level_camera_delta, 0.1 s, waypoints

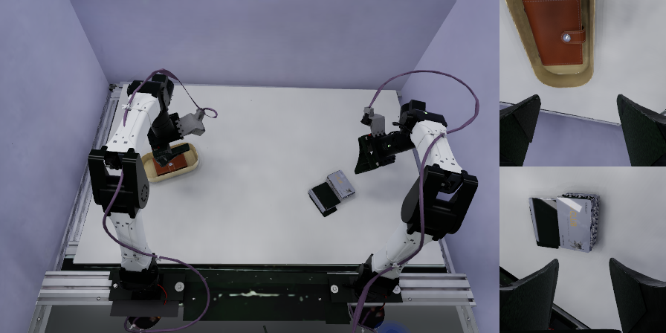R 379 838 502, -48 85 21, 82 34 46, 54. L -239 825 535, 9 100 2, 36 -1 -93, 83. Camera 957, 3 86 51, 100 -4 0

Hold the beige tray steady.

R500500500500500500501 L501496500500500499499
